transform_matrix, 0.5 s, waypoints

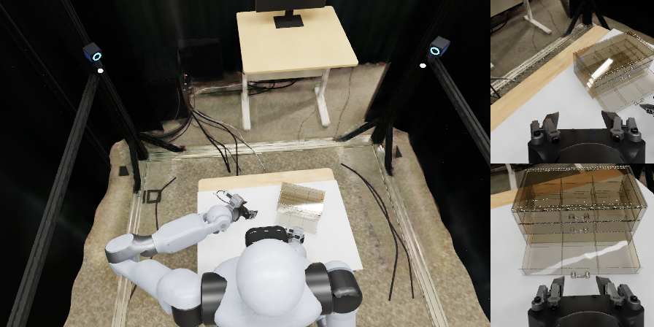R 369 -213 54, 61 -22 -76, -35 -94 -1, 50. L 445 -6 215, 46 -48 -75, -73 -68 -1, 67. Camera -149 47 1481, 55 -3 -83, -9 -100 -2
right matrix: 0.712 -0.351 0.608 0.369 -0.272 -0.936 -0.223 -0.213 0.647 -0.007 -0.762 0.054; gripper: 0.050
left matrix: 0.507 -0.730 0.458 0.445 -0.553 -0.684 -0.476 -0.006 0.661 -0.012 -0.750 0.215; gripper: 0.067

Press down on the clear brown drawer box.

right matrix: 0.716 -0.348 0.605 0.374 -0.268 -0.937 -0.223 -0.213 0.645 -0.002 -0.764 0.036
left matrix: 0.412 -0.858 0.306 0.513 -0.700 -0.513 -0.497 -0.132 0.583 -0.010 -0.812 0.193; gripper: 0.057
